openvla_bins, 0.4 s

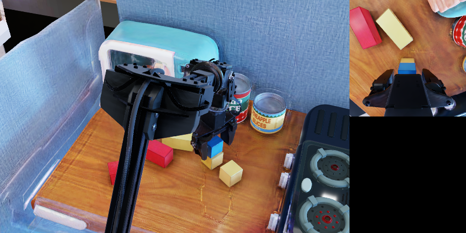R 71 50 849, -1 73 69, 78 -42 46, 51. Camera 672, 0 -72 -69

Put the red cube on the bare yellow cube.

126 114 113 126 128 128 255
